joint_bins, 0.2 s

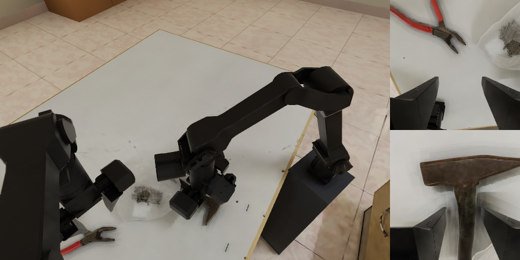R joints 65 118 82 -55 0 -132, 161 30 13, 0 0 -100, -29 96 0, 42. L joints -12 77 66 -81 0 -21, 198 268 148, -3 0 -100, 17 -99 -1, 51. Camera -69 223 625, 53 -40 -75, -61 -79 0

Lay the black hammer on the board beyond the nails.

128 127 130 125 128 128 195 128 128 128 128 128 128 155
